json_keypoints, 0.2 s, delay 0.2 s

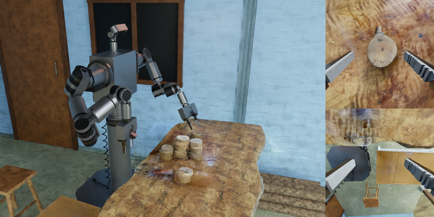R 303 -449 159, 0 -1 -100, -2 -100 1, 78. L 523 126 80, 49 -16 -86, -31 -95 0, 78. Camera 946 -1678 880, -32 88 -34, 94 34 0
{"right": {"points": [302.6, -447.5, 278.7, 304.2, -400.5, 158.0, 302.3, -498.0, 159.4]}, "left": {"points": [464.7, 145.5, 183.3, 508.0, 79.5, 80.5, 538.5, 172.7, 80.3]}}

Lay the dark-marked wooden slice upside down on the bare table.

{"right": {"points": [302.3, -447.4, 278.4, 304.0, -400.5, 157.7, 302.0, -498.0, 159.2]}, "left": {"points": [430.1, 224.0, 211.3, 472.8, 159.2, 107.5, 503.1, 252.4, 108.1]}}
